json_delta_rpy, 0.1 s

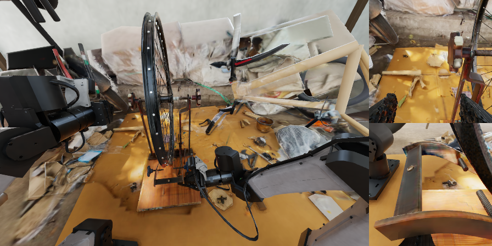R 174 58 140, -8 97 -24, 100 8 1, 0. L 262 317 401, 97 15 -19, 16 -99 0, 57. Camera -85 6 556, 85 9 -52, 8 -100 -4

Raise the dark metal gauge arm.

{"right": {"position": {"x": 2.4, "y": 1.4, "z": 11.1}, "rotation": {"roll": 0.7, "pitch": -1.0, "yaw": 0.2}}}
